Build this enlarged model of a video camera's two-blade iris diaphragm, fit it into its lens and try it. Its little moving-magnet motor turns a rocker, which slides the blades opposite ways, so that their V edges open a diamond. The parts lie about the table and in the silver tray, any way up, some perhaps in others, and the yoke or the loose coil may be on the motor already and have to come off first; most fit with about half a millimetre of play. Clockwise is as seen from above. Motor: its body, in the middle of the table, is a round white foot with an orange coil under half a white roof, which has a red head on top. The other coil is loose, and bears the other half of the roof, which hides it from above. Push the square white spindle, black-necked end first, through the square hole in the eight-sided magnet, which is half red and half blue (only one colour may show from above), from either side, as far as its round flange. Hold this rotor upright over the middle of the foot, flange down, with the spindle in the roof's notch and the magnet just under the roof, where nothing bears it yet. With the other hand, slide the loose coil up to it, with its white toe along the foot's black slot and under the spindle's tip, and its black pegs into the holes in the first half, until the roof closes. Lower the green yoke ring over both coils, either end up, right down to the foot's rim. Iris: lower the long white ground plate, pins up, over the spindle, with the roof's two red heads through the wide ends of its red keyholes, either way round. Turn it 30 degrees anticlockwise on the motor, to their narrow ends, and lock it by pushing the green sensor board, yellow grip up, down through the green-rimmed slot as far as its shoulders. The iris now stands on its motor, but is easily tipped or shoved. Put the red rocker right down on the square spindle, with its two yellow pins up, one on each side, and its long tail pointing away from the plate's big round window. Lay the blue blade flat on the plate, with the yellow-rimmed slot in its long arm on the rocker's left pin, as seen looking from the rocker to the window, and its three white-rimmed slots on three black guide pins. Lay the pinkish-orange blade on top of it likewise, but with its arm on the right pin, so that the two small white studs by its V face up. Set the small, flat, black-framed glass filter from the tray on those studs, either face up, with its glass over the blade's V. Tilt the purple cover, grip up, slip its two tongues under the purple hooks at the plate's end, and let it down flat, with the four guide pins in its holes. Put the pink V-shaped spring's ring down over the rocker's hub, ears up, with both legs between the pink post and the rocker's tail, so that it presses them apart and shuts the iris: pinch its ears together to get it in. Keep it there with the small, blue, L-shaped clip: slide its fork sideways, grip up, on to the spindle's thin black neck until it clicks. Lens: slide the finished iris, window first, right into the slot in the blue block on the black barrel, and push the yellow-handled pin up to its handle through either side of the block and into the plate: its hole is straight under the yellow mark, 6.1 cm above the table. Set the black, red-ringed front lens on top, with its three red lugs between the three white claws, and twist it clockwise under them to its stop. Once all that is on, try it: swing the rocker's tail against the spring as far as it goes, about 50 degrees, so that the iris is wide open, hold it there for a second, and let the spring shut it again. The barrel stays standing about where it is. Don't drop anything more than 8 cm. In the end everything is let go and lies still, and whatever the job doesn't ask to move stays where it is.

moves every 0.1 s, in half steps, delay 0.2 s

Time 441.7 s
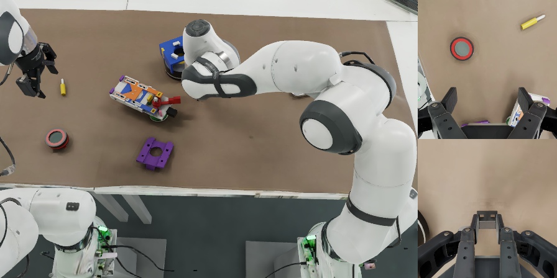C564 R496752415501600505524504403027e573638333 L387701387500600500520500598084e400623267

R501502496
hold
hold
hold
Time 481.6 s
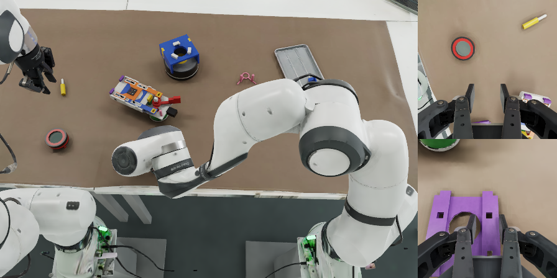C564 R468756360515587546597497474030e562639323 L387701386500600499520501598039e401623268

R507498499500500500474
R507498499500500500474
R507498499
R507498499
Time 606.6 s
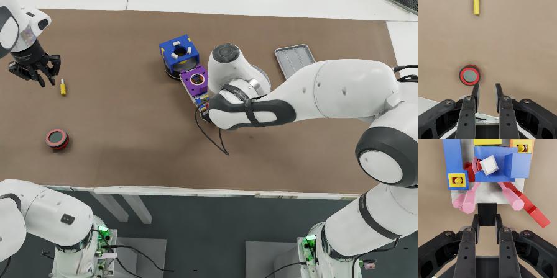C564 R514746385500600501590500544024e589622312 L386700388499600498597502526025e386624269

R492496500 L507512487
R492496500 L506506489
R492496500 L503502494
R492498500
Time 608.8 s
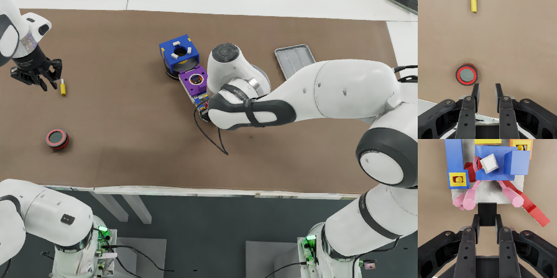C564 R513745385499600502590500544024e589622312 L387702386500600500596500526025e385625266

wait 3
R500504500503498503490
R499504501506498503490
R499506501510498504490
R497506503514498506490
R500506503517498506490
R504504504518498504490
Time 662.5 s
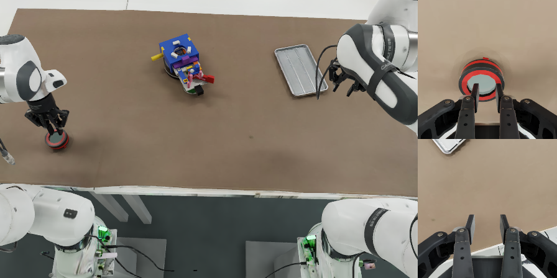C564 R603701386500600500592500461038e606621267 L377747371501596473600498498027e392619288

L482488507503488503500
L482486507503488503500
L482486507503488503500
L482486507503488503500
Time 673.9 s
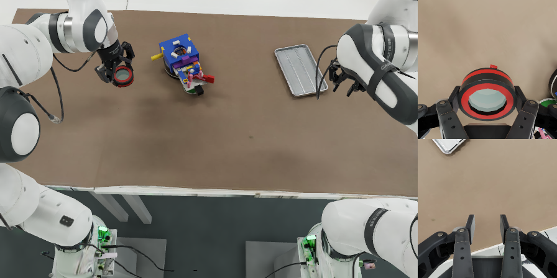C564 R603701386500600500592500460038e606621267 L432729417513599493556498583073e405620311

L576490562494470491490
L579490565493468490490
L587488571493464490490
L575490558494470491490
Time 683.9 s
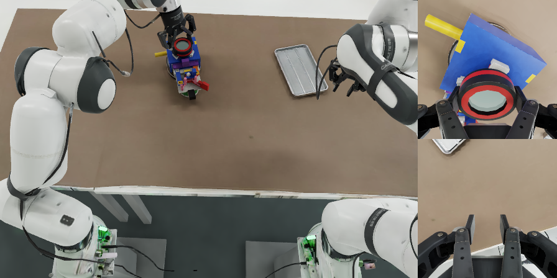C564 R603701386500600500592500460038e606621267 L481734452523595479576496565073e425649355

L476502513504516510490
L476502513504512510490
L476502513503510508490
L476502513503508508490
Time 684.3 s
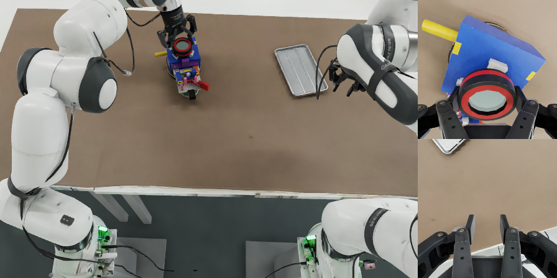C564 R603701386500600500592500460038e606621267 L481734452521595478580496560073e425650356

L476502513504508510490
L476502513503506508490
L479502513503502508490
L479502513501498507490
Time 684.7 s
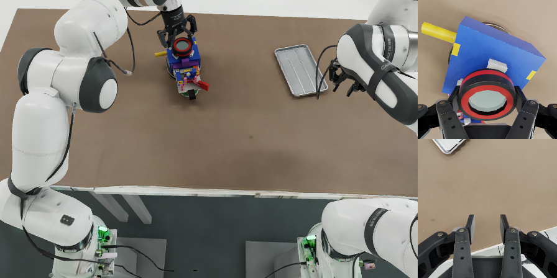C564 R603701386500600500592500460038e606621267 L480734452520596478582496556073e425651356

L479502513501496507490
L479502513501496507490
L479500513503496506490
L479500513503496506490
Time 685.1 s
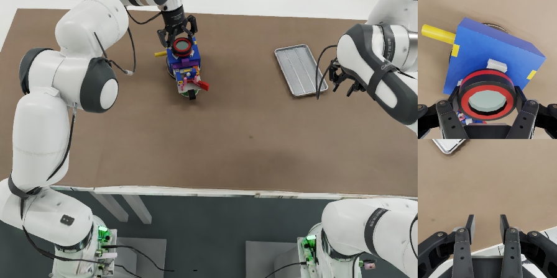C564 R603701386500600500592500460038e606621267 L480734452518596478584497555073e425652356

L479500513503496506490
L479500513503496506490
L479500513503496506490
L479500513503496506490
R473506504503494500494 L479500513503496506490
R445514510504490501494 L479500513503494506490
R417518515506486503495 L479500513503494506490
R400524521507486501500 L479500513503494506490
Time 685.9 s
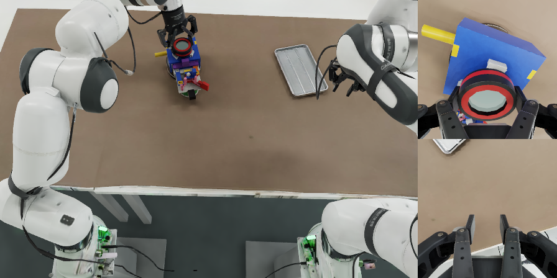C564 R602701386500600500592500461035e606621267 L480734452518596478584497555073e425652357

R392528522507488504500 L479500513503494506490
R415524520504492507500 L479500513503494506490
R415526522504494507500 L479500513503494506490
R411528527503492508500 L479500513503494506490
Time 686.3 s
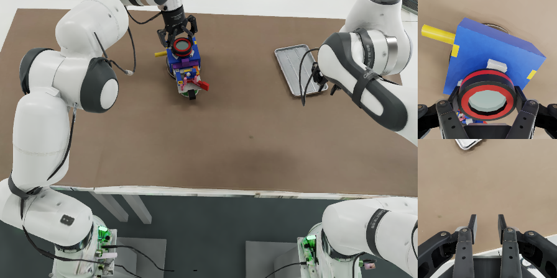C564 R590702387502600504595500470032e606621267 L480734452518596478584497555073e425652357

R397530529504490507500 L479500513503494506490
R411528524501494507500 L479500513503494506490
R408528524501494507500 L479500513503494506490
R402526527501492507500 L479502513503494506490
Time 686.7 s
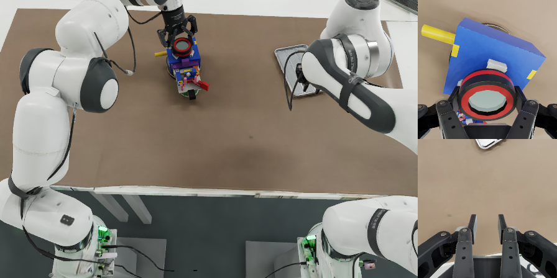C564 R579704389501600507597501475032e606620269 L480734452518596478584497555073e425652357

R392524531503490508500 L479500513503494506490
R408520527501494507500 L479500513503494506490
R404520528500494508500 L479500513503494506490
R401522531500492508500 L479500513503494506490
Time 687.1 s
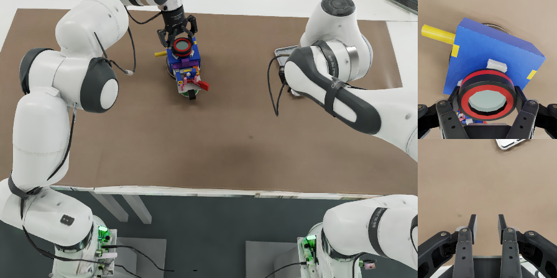C564 R568707391501600510598501481032e605619272 L480734452518596478584497555073e425652357

R390524534501490507500 L479500513503494506490
R405522529500494508500 L479500513503494506490
R402524529501494507500 L479500513503494506490
R400524529501492507500 L479500513503494506490
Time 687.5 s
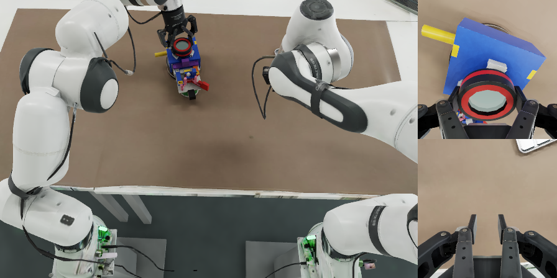C564 R557709393500599512599502487032e604618277 L480734452518596478584497555073e425652357

R391526532503490506500 L479500513503494506490
R409524528500492506500 L479500513503494506490
R408526529500492503500 L479500513503494506490
R407528534501492501500 L479500513503494506490
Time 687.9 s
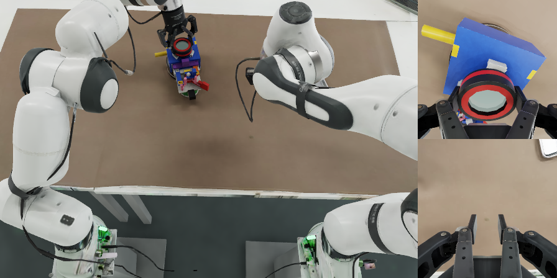C564 R545711395498599515600503493032e602618282 L480734452518596478584497555073e425652357

R395530536504490501500 L479500513503494506490
R412528531501492501500 L479500513503494506490
R409532531501492501500 L479500513503494506490
R407534534503492503500 L479500513503494506490
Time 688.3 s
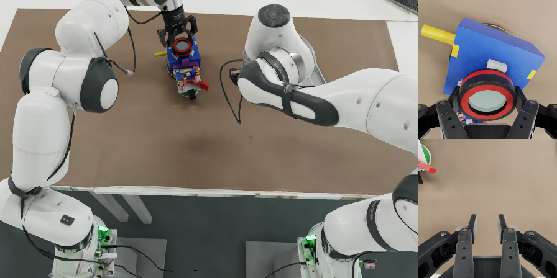C564 R533713397497599517600503499032e599618289 L480734452518596478584497555073e425652357

R395536536503490503500 L479500513503494506490
R412534531501492504500 L479500513503494506490
R409538531500492503500 L479500513503494506490
R407540534501492501500 L479500513503494506490
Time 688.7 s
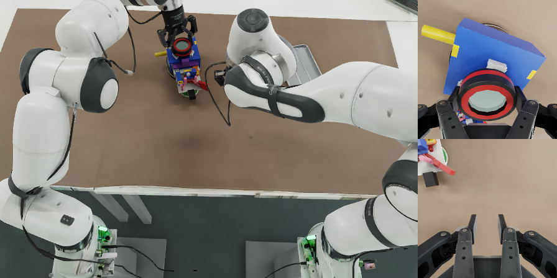C564 R522716399497598519600502505032e596618296 L480734452518596478584497555073e425652357

R397544535503490503500 L479500513503494506490
R411540529501494504500 L479500513503494506490
R409548531501492504500 L479500513503494506490
R409554534503492503500 L480500511503494506490
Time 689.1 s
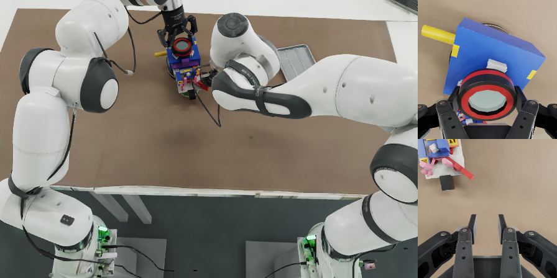C564 R512720401497598522599501511032e592620304 L480734452518596478584497555073e425652357

R407558534503492503500 L480500511503494506490
R421550528500494503500 L480500511503494506490
R429552528499494504500 L480500511503494506490
R441550528 L480500511503494506490
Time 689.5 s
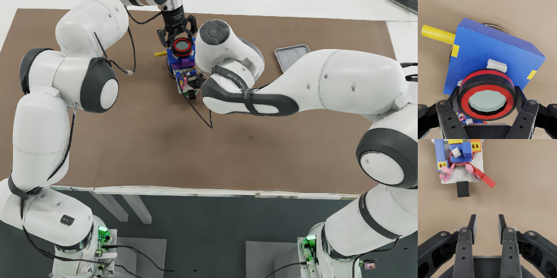C564 R502725404496597524599500516032e588622312 L480734452518596478584497554073e425652357

R446550528500496503500 L480500511503494506490
R450548524 L480500511503494506490
R458540520 L480500511503494506490
R465536518499500504500 L480500511503494506490
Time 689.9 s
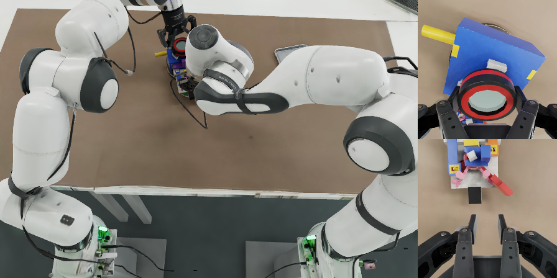C564 R496730406496597525598499520032e585625319 L480734452518596478584497554073e425652357

R472534520 L480500511503494506490
R474534520 L480500511503494506490
R477536520501502504500 L480500511503494506490
R477536520 L480500511503494506490
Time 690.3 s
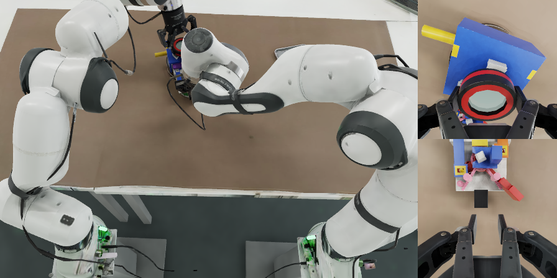C564 R493733407496597525598499522032e583627322 L480734452518596478584497554073e425652357

R476536518 L480500511503494506490
R479532515 L480500511503494506490
R482526516 L480500511503494506490
R482522516 L480500511503494506490
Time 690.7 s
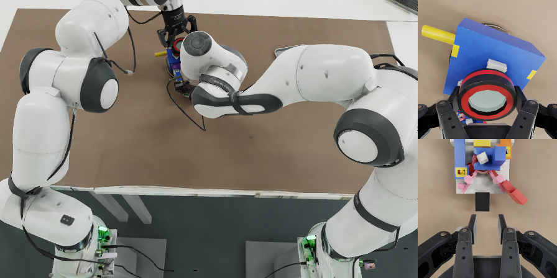C564 R492736408495596526597499523032e583628323 L480734452518596478584497554073e425652357

R482518516 L480500511503494506490
R483518514 L480500511503494506490
R483520514 L480500511503494506490
R484518513 L480500511503494506490
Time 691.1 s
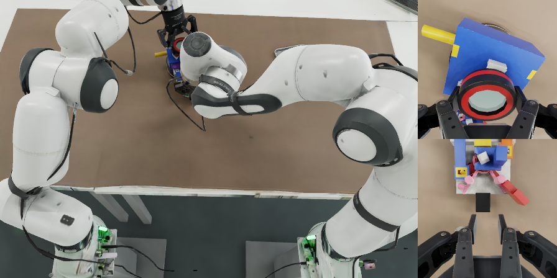C564 R492737408495596526597499522032e582629324 L480734452518596478584497554073e425652357

R489514508 L480500511503494506490
R493508507 L480500511503494506490
L480500511503494506490
R501496499 L480500511503494506490
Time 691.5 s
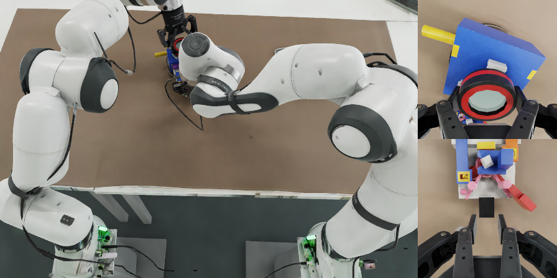C564 R490739409494597525598500521032e581630326 L480734452518596478584497554073e425652357

R503494497 L480500511503494506490
R504494496 L480500511503494506490
R504494496 L480500511503494506490
R506494497 L480500511503494506490
R506494497 L480500511503494506490
R506494497 L480500511503494506490
R506494497 L480500511503494506490
R506496497 L480500511503494506490
R507498496 L480500511503494506490
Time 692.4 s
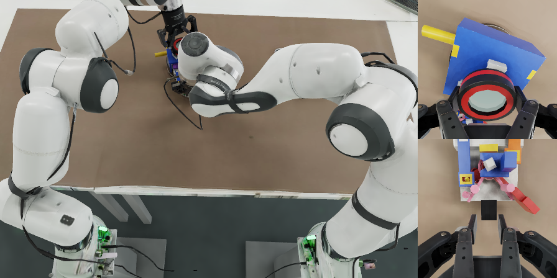C564 R489739410494597525598501521032e581631327 L480734452518596478584497554073e425652357

R507500496 L480500511503494506490
R507502496 L480500511503494506490
R506504494 L480500511503494506490
R507504496 L480500511503494506490
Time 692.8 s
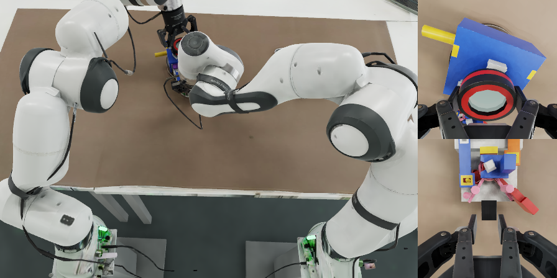C564 R489739410493596526598501521032e581630327 L480734452518596478584497554073e425652357

R506502497 L480500511503494506490
L480500511503494506490
L480500511503494506490
L480500511503494506490
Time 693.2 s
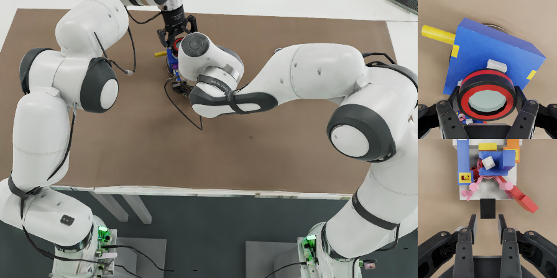C564 R490739409494597525598501521032e581630326 L480734452518596478584497554073e425652357

L480500511503494506490
L480500511503494506490
R499506501 L480500511503494506490
R499512504 L480500511503494506490
R499518504 L480500511503494506490
R496522507 L480500511503494506490
R494524508 L480500511503494506490
R490526510499498501500 L480500511503494506490
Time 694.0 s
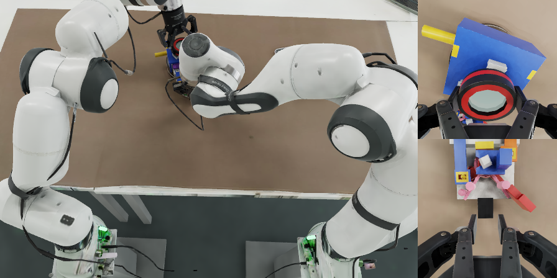C564 R491740409495597525598500521032e581630326 L480734452518596478584497554073e425652357

R486528511 L480500511503494506490
R482530513 L480500511503494506490
R480530514 L480500511503494506490
R480530514 L480500511503494506490
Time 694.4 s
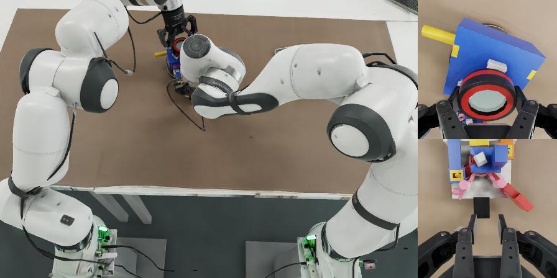C564 R492741409496597525598499521032e581630327 L480734452518596478584497554073e425652357

R477530514 L480500511503494506490
R476528515 L480500511503494506490
R476528515 L480500511503494506490
R476528515 L480500511503494506490
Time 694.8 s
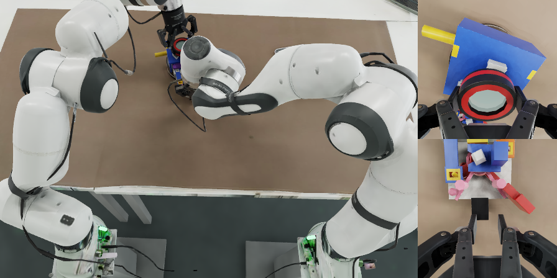C564 R493743410496597525598499521032e581631328 L480734452518596478584497554073e425652357

R476524515 L480500511503494506490
R477524514 L480500511503494506490
R477524514 L480500511503494506490
R477524514 L480500511503494506490
R477524514 L480500511503494506490
R479524513 L480500511503494506490
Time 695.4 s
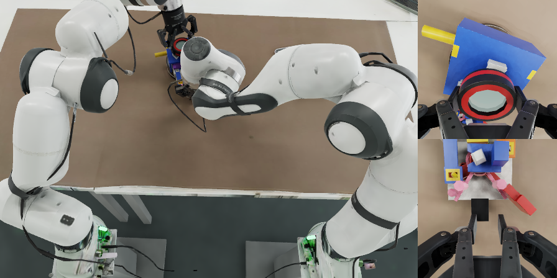C564 R492744410496597525598499521032e580631328 L480734452518596478584497554073e425652357

R480524511 L480500511503494506490
R483524511 L480500511503494506490
R483526511 L480500511503494506490
R483526511 L480500511503494506490
R484526510 L480500511503494506490
R484524510 L480500511503494506490
R484524510 L480500511503494506490
R484524510 L480500511503494506490
R484526510 L480500511503494506490
R484526510 L480500511503494506490
R484524510 L480500511503494506490
R484524510 L480500511503494506490
R484524510 L480500511503494506490
R484524510 L480502511503494506490
R484526510 L480500511503494506490
R484526510 L480500511503494506490
R484524510 L480500511503494506490
R484524510 L480500511503494506490
R484524510 L480500511503494506490
R486508506 L480500511503494506490
R487492501 L480500511503494506490
R489476497 L480500511503494506490
R489460491 L480500511503494506490
R489462491 L480500511503494506490
R492468489 L480500511503494506490
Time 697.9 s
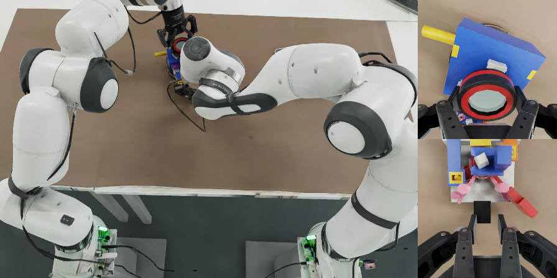C564 R491743411495596526598500521032e580631328 L480734452518596478584497554073e425652357

R497474486 L480500511503494506490
R500478486 L480500511503494506490
R501478484 L480500511503494506490
R501478484 L480500511503494506490
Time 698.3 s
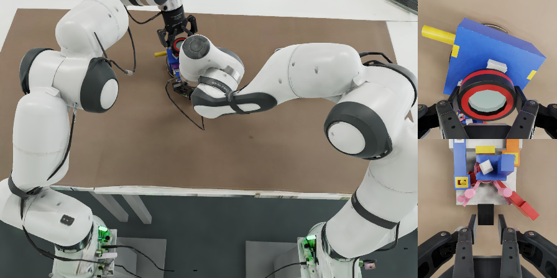C564 R490742411494596527598500522032e580631328 L480734452518596478584497554073e425652357

R500480486 L480500511503494506490
R501484490 L480500511503494506490
R503492497 L480500511503494506490
L480500511503494506490
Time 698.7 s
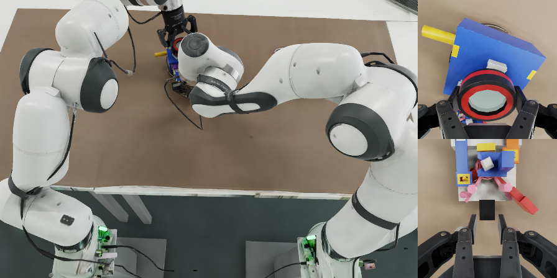C564 R490739410494597525598501521032e581631327 L480734452518596478584497554073e425652357

R503506503 L480500511503494506490
R501506501 L480500511503494506490
R500506500 L480500511503494506490
R499506499 L480500511503494506490
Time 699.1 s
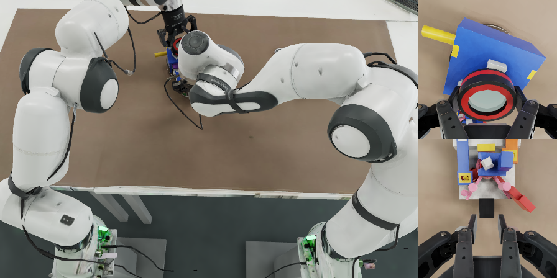C564 R490738410494597525598500522032e581630326 L480734452518596478584497554073e425652357

R499506499 L480500511503494506490
R499506499 L480500511503494506490
R499506499 L480500511503494506490
R497506500 L480500511503494506490
R497504500 L480500511503494506490
R496504501 L480500511503494506490
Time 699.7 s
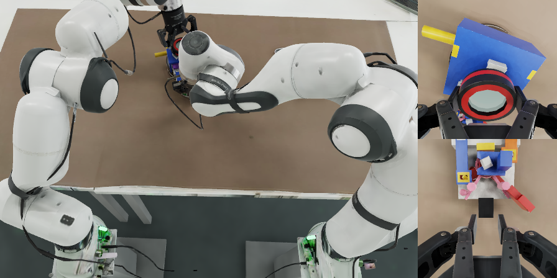C564 R490738409494597525598500522032e581630326 L480734452518596478584497554073e425652357

R497502503 L480500511503494506490
R497502503 L480500511503494506490
R497500503 L480500511503494506490
R497500503 L480500511503494506490
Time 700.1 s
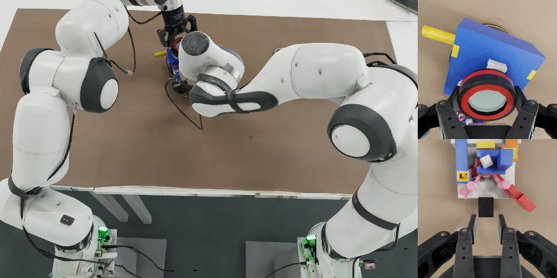C564 R490739409495597524598500522032e581630326 L480734452518596478584497554073e425652357

R497498503 L480500511503494506490
L480500511503494506490
L480500511503494506490
L480502511503494506490
L480500511503494506490
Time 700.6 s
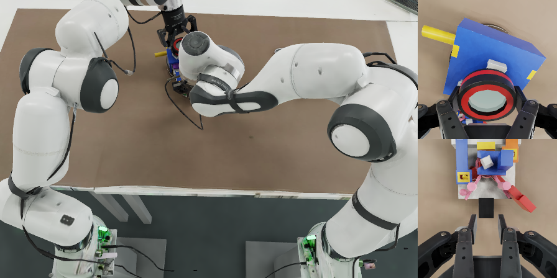C564 R490739409494597525598501522032e581630327 L480734452518596478584497554073e425652357

R499504501 L480500511503494506490
R499506501 L480500511503494506490
R497510503 L480500511503494506490
R497510503 L480500511503494506490
R499512504 L480500511503494506490
R499510507 L480502511503494506490
R499510507 L480500511503494506490
R500510508 L480500511503494506490
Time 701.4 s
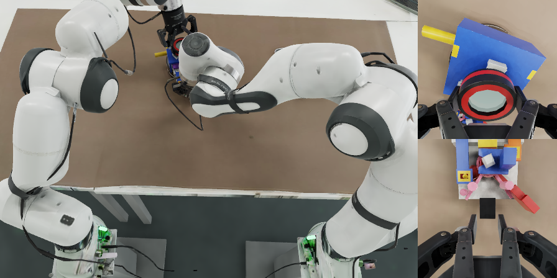C564 R490741409494597524598501522032e581631327 L480734452518596478584497554073e425652357

R500506508 L480500511503494506490
R500504508 L480502511501494504490
R501500510 L480502511503494506490
R501498510 L480500511503494506490
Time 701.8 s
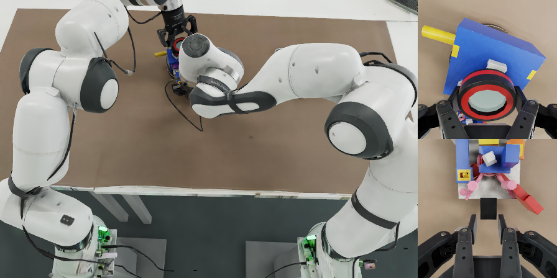C564 R490742409493597523598502522032e580631328 L480734452518596478584497554073e425652357

R501498510 L480500511503494506490
R501498510 L480500511503494506490
R501498510 L480502511503494506490
R501498510 L480502511501494504490
R501500507 L480500511503494506490
L480500511503494506490
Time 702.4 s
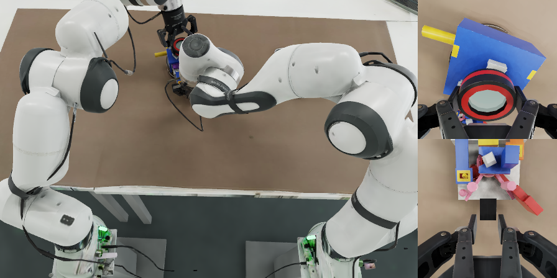C564 R490742410493597524598501522032e580631328 L480734452518596478584497554073e425652357

L480502511501494504490
L480500511503494506490
R496500499 L480500511501494504490
L480502511501494504490
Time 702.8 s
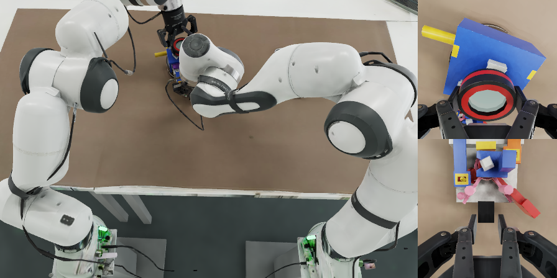C564 R490742411494597525598501522032e580632328 L480734452518596478584497554073e425652357

L480500511501494504490
L480500511501494504490
L480500511501494504490
L480500511501494504490
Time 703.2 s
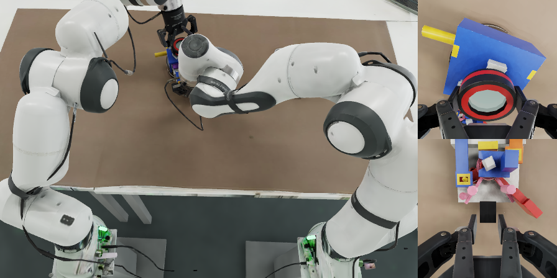C564 R489742410494597525598501522032e580632329 L480734452518596478584497554073e425652357

L480500511501494504490
R501502499 L480500511501494504490
R501504499 L480500511501494504490
R501508501 L480500511501494504490
R501508501 L480502511501494504490
R501510501 L480500511501494504490
R499508501 L480500511501494504490
R497508503 L480502511501494504490
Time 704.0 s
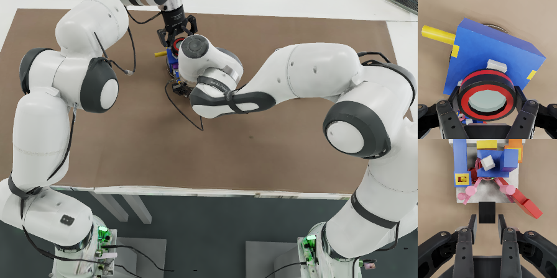C564 R490743411494597525598500522032e580632329 L480734452518596478584497554073e425652357

R497508503 L480502511501494504490
R496508504 L480500511501494504490
R496508504 L480500511501494504490
R496508504 L480502511501494504490
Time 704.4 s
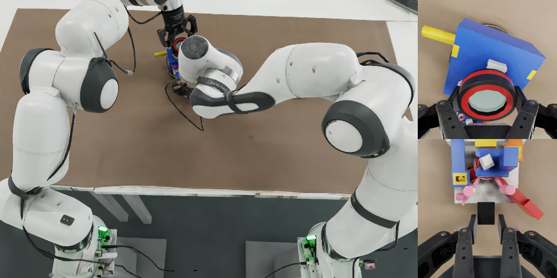C564 R490744411495597524598500522032e580632329 L480734452518596478584497554073e425652357

R494508503 L480502511501494504490
R494508503 L480500511501494504490
R494508503 L480500511501494504490
R496508504 L480500511501494504490
